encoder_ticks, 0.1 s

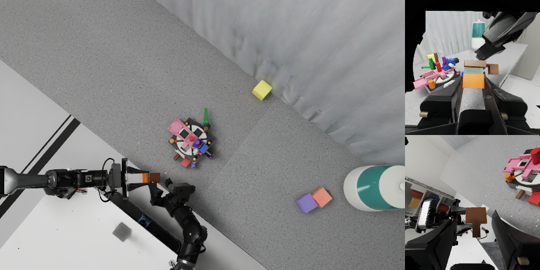R joints 20 72 -57 62 57 -26, 232 -30 189, 24 85 -48, 52 -53 -68, 61. L joints -48 63 -22 3 -29 -1, 216 27 143, 65 -75 -12, -76 -64 -8, 33. Camera 274 -165 1503, 13 9 -99, 61 -79 1
2271,2870,1398,2754,2694,1752,61,1500,2763,1802,2078,1718,2034,33

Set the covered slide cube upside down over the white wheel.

2266,2869,1394,2742,2703,1761,61,1500,2763,1802,2078,1718,2034,0
